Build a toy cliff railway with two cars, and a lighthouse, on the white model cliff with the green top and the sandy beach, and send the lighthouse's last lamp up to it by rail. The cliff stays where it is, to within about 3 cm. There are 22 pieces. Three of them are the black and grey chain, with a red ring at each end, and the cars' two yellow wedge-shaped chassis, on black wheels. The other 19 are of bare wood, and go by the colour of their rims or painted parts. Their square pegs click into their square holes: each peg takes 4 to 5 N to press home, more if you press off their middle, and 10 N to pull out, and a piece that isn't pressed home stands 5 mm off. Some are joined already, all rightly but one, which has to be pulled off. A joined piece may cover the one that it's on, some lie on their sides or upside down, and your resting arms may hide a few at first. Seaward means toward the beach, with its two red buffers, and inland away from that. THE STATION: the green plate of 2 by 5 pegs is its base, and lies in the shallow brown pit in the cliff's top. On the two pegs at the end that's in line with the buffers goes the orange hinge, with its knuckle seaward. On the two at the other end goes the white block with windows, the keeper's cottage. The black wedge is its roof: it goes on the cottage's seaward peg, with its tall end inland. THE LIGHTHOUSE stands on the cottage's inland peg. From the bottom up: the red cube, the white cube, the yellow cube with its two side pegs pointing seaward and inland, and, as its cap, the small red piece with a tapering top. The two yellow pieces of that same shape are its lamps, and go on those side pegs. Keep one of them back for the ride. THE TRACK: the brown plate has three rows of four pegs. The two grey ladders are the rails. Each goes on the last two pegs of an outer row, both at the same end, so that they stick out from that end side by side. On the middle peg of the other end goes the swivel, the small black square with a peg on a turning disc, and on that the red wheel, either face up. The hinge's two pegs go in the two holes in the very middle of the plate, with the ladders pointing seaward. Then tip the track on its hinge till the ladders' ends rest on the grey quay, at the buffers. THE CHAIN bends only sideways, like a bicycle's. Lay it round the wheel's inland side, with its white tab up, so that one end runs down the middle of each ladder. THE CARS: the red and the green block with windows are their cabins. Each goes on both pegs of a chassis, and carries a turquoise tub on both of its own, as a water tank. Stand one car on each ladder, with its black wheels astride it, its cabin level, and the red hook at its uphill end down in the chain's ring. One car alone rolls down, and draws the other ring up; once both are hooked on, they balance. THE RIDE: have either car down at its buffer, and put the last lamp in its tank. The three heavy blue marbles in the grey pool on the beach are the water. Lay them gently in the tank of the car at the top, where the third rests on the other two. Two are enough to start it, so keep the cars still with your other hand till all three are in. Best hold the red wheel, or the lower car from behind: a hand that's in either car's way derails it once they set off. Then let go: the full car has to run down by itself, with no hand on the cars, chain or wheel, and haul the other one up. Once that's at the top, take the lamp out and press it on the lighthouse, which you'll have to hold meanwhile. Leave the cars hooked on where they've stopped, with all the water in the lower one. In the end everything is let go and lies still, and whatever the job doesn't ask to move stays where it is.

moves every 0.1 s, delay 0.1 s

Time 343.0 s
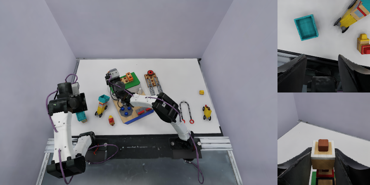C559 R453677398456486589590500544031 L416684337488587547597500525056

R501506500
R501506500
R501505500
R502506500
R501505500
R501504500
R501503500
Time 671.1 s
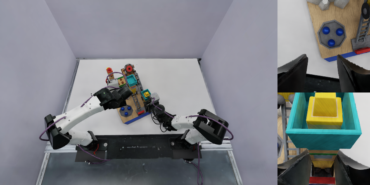C559 R516710364456522587589499545031 L470688348490580559597495524052

L518537495494499499500
L519541494493499500500
L517538493493500500500
L515532494494500500500
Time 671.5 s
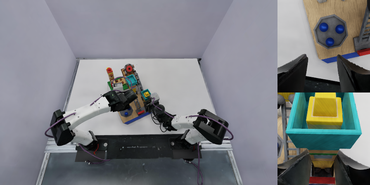C559 R516710364456522587589499545031 L474698347488583555597498525052

L513526495495499499500
L511523494495499499500
L509523494495499500500
L506521494495500500500
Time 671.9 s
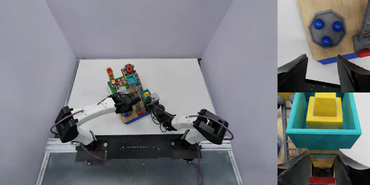C559 R516710364456522587589499545031 L477705347487585552597500525052

L505518494496500500500
L503513494496500500500
L503513494496500500500
L503513494496500500500
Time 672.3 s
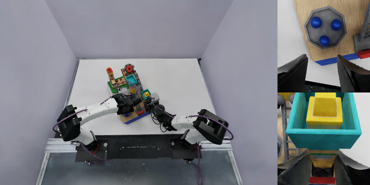C559 R516710364456522587589499545031 L479708346487586550597500525052

L503515494496500501500
L503515493496500501500
L502513494496500501500
L500510494496500501500
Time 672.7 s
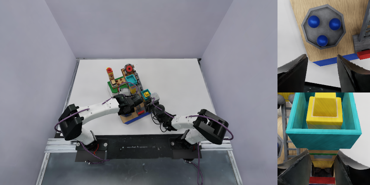C559 R516710364456522587589499545031 L480710346487586550597500524052

L499508494497499501500
L498507495497499501500
L498507495497499501500
L498507495497500501500
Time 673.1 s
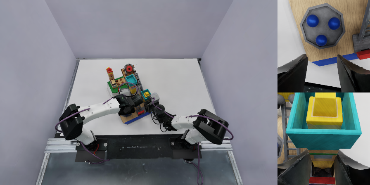C559 R516710364456522587589499545031 L480711346488586549597500525052

L498507495497500501500
L498507495497500501500
L497507494497500501500
L497507494497500501500
L498506495497500501500
L499504496
L499504497
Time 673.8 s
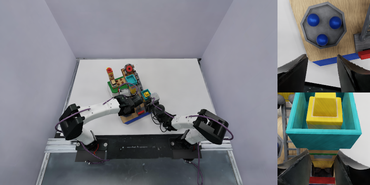C559 R516710364456522587589499545031 L480712345487587548597500524052

L499503497
L499503497
L499503497
L499503497
L499503497
L499503497
L498503498
L498502498
L498501498
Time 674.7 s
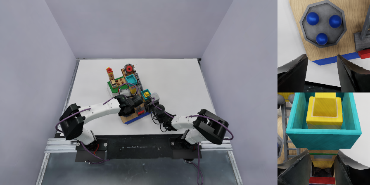C559 R516710364456522587589499545031 L480712345488587547597501524052

L498501499
L498501499
L498501499
L498503499
L498505500
L498511502
L499515504
L500519506
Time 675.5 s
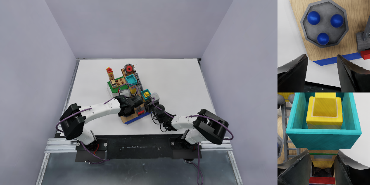C559 R516710364456522587589499545031 L480714344487588546597502524052

L502520507
L502519508
L502517509
L502510508
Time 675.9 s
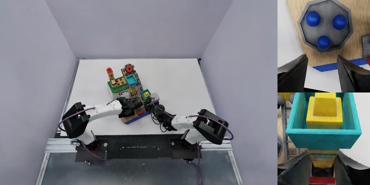C559 R516710364456522587589499545031 L480720344486588546597503525052

L502508508
L502507507
L500509506
L499508505
